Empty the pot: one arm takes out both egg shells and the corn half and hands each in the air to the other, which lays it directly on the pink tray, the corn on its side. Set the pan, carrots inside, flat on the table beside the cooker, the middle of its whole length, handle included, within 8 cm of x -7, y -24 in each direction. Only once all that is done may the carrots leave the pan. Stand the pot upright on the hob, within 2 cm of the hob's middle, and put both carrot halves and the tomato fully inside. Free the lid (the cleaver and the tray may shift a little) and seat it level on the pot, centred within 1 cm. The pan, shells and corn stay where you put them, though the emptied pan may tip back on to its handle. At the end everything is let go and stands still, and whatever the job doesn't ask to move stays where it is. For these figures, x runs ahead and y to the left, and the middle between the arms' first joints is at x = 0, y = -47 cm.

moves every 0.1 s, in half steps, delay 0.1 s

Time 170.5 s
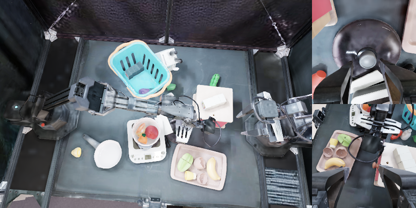C571 R571678289437577494509499400048 L527730298502600498482499402037

hold
L502504496
L503508494
L502508496
L500506496
L498506496
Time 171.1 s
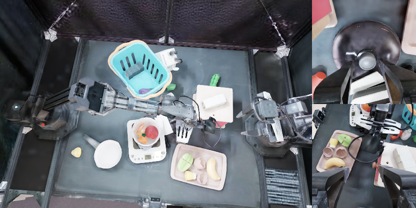C571 R571678289437577494509499400048 L528730298503600498482499402037

L500506498
L500504498500500500462
L500502498500500500462
L500502498500500500475
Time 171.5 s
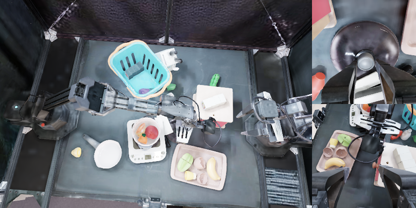C571 R571678289437577494509499400048 L528730298503600498482498402026

L500502498500500500475
L500502498500500500475
hold
hold
hold
L498504498
L498504498
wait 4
L500496502
L500488504500500498490
L497484506497500488490
L495480506496500480490
L495478506494500473490
L494476503493500471490
